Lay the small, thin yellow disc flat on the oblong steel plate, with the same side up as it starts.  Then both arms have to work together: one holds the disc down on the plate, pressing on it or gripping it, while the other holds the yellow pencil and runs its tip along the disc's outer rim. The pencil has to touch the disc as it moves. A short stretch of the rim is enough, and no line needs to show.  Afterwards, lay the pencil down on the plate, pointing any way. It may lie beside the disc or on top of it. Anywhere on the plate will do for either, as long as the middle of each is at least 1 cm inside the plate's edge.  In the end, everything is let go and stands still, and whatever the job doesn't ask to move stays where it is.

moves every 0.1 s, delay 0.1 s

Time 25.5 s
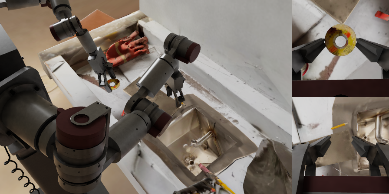C549 R530729440511599511550504413057e493661378 L460734467530595497487500401076e402636524

L502498500
R499499499500501500500 L502498500
L502498500
R499500500500501500500 L502498499
R499500499 L502499500
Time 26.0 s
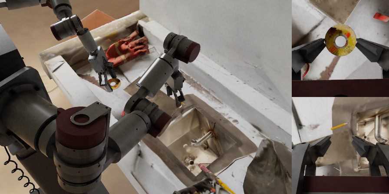C549 R530729440512599511548504412057e493661378 L461733467530595496487500401076e402635524

R499500499500501500500 L502499500
L502498500
hold
hold
hold
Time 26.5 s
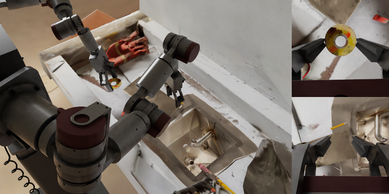C549 R530729440512599511547504412057e493661378 L462732467530595496487500401076e402635523

hold
R501499500501504502507 L502500500
R502500500501507503500 L504500500
R505500501502511505500 L508500499
R507500501502516506506 L511501499500501500500
R508500501502517506500 L512500498
R507499502503516507500 L513500498
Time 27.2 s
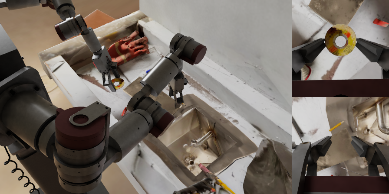C549 R531730440505599511527509404053e496658378 L466733467530595496486500401076e403634521

R507499502503516507506 L514500499500500499500
R508500502503516506500 L513500499
R508500502503516506500 L513500498
R507500501503516507506 L514500498
R507500501502516507500 L513501498500501499500
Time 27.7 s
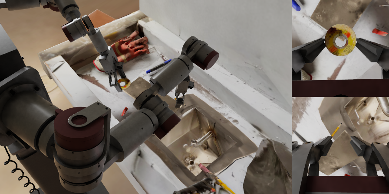C549 R534730441497599516494516401049e501654377 L473732466531595496486500401076e405634517

R507500502502516507500 L513501498
R506500502502516507506 L513500498
R507500502502516507500 L513500498
R508501502502516507500 L513500498
R508501501502516507506 L513500498
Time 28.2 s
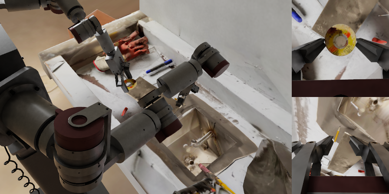C549 R538730443490597524458518411044e505652375 L481732465532595496485500401076e407634511

R507500501502516507500 L513501498
R508500502502516507500 L513501498
R505500501501509504506 L507500498
R505500500502508503500 L507500498
R505500501502512505500 L510501499500501499500
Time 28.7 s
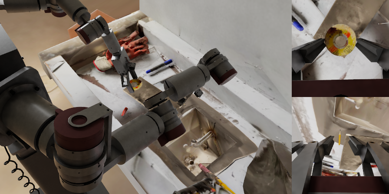C549 R541730443488595529437515424040e508652373 L487732465532595496485501401076e409635506

R503501500501510504506 L507501498
R504501501502509503500 L506502499
R504501501502510504500 L507504499
R504501500501510505506 L507504498
R503502501501508504500 L506504498
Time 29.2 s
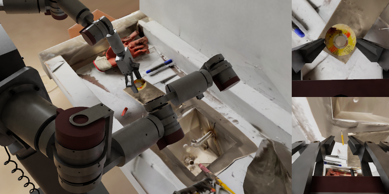C549 R543730444486593534422511438036e509654371 L491733465533594496484501401076e409636502

R503503501501506502500 L505504498
R502504501501505502506 L504504499
R501503501501504502500 L504503499
R501503500 L502502499
R500504500500501500506
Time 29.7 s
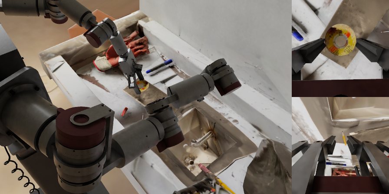C549 R544731445486592537416509447031e509655370 L494734464533594496485501401076e410637498

R500504501 L501501500
R500504501
R500503500500500500506
R500503500 L501501500
R500503500
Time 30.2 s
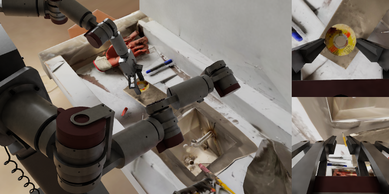C549 R544733445486592537415509447026e509655370 L494735464533594496484501401076e410638497

R500502500500500500506
R500502500
R500503500 Le501495499
R500502501500500500506 Le501494499
R500501501
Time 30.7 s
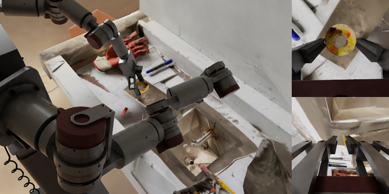C549 R544734445486592537415509447022e509656370 L494736464532595495484500401076e410637496

R500502500
R500502500500500500506
R500502500
R501502500
R501502501501500500507
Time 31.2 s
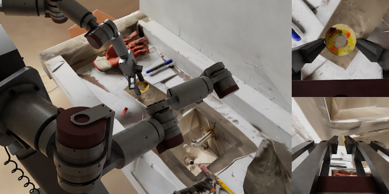C549 R544735445486592537415508447017e509656369 L494736464532594495484501401076e410637496

hold
hold
hold
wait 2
L501501500
L500502500
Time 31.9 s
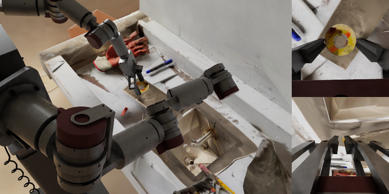C549 R544736445486592538415508448015e509656369 L494735464533594496485501401076e410637496

L500503499
L500503500
L499502500
L500502500
hold
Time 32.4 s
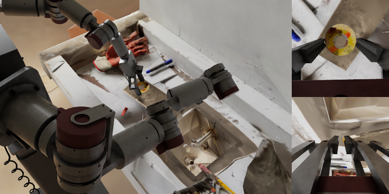C549 R544736445486592538415508448015e509656369 L495736464533594496484501401076e410637496

L499502500
L499502499
hold
hold
L500501500
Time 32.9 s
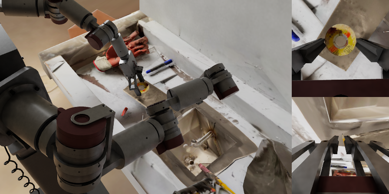C549 R544736445486592538415508448015e509656369 L494737464533594495484501401076e410638495

L500502500
hold
L500502499
hold
L500500500
hold
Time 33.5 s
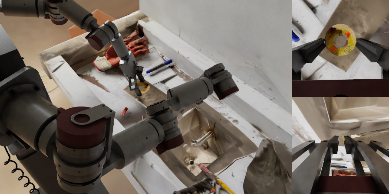C549 R544736445486592538415509448015e509656369 L495737464533594496484501401076e410638495

L500499500
L500499500
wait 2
R500501500
R500502500
R500502500
R500502501
R500502500
R501502500
hold
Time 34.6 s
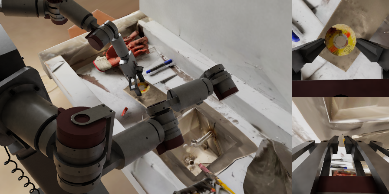C549 R544737446486592538415509448015e510656369 L495737464533594496484501401076e410638495

hold
R500501500
hold
hold
hold
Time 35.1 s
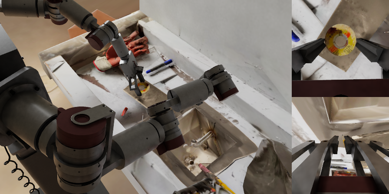C549 R544737446486592538415509448015e510656369 L495737464533594496484501401076e410638495

R500499500
R500498499
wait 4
R499501500
R499502500
R499502500
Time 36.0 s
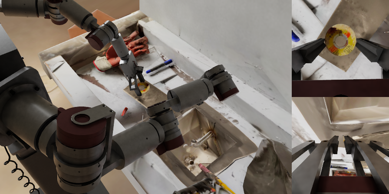C549 R544737445486592538415509448015e510656369 L495737464533594496484501401076e410638495

R499502500
hold
hold
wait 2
R498500501
R497500503
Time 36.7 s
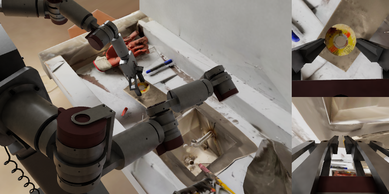C549 R544737445486592538415509448015e509657369 L495737464533594496484501401076e410638495

R498501503
R499500502
R498500502
R497500503
R497500503
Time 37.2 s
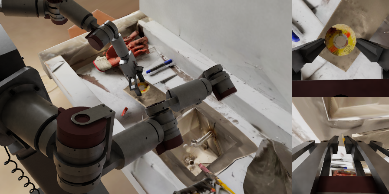C549 R543737447486591538415509448015e509656369 L495737464533594496484501401076e410638495

R498501503
R498501503
R498500502
R498500502
R498500502
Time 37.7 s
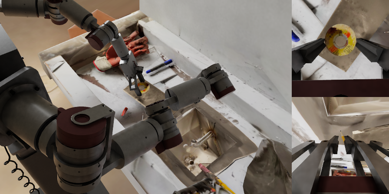C549 R542737448486591539415509448015e508656370 L495737464533594496484501401076e410638495

R498500501
R498500501
R498500501
R498500502
R498501502
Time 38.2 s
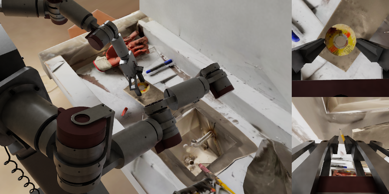C549 R541737449486591539415509448015e508656370 L495737464533594496484501401076e410638495

R498501502
R498501502
hold
R499500500
R500499500
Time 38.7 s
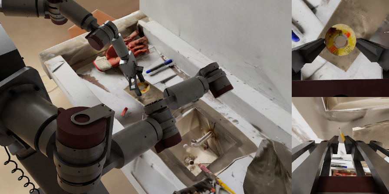C549 R540737450486591539415509448015e508656370 L495737464533594496484501401076e410638495

hold
hold
hold
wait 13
R499500500500500500490
R499500499
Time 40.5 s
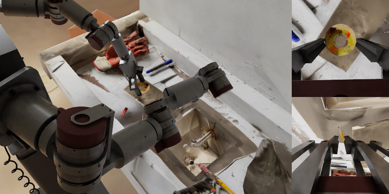C549 R540737450486591538415509448010e507656371 L495737464533594496484501401076e410638495

R499500499
R498500499
hold
hold
hold
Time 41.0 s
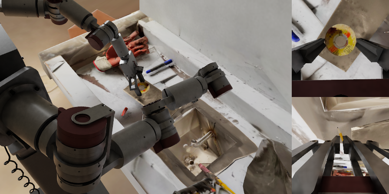C549 R540737449486591538415509448007e506657371 L495737464533594496484501401076e410638495

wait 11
R502499500
R503499500500501500500
R508499498500503500500
R511499497500505499500
R514499496500506499500
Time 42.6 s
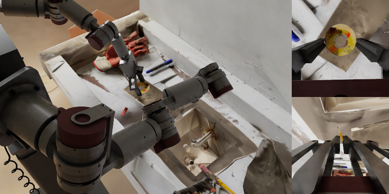C549 R541737449487591539414509450007e507657370 L495737464533594496484501401076e410638495

R513500495500505500500
R513500496500505500500
R515500495500506500500
R515499495500506500500
R515499495500506500500
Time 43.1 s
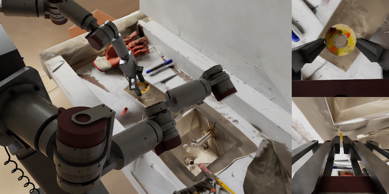C549 R549737446492592539409509461007e508658369 L495737464533594496484501401076e410638495

R509500497500503500500
R508500497500503499500
R510500496500504499500
R510500495500503500500
R508500496500503500500
